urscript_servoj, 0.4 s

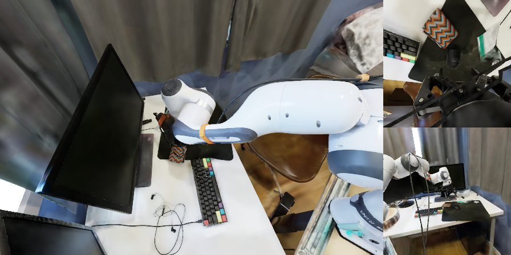R joints 37 52 -25 -72 3 121 121, 723 199 116, 8 -26 -96, 98 -17 13, 83. Camera 378 518 746, 43 -43 -79, -71 -71 0
servoj([0.6413, 0.9012, -0.4344, -1.2543, 0.0483, 2.1083, 2.1064])
rq_move(2)

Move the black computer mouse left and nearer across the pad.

servoj([0.6395, 0.9061, -0.4333, -1.2439, 0.0499, 2.1040, 2.1119])
rq_move(0)
